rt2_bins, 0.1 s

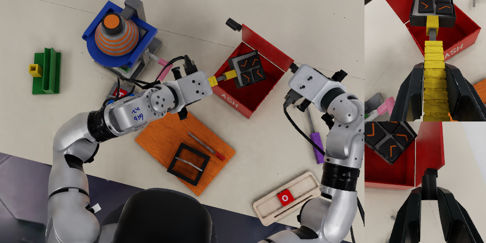R 411 -210 170, 64 46 -62, 77 -39 50, 17. L 351 -13 143, 58 -54 -61, -80 -54 -28, 20. Camera 85 -28 911, 23 5 -97, 21 -98 0

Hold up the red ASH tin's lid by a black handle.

0 128 128 128 128 128 128 234 128 127 129 135 116 124 236
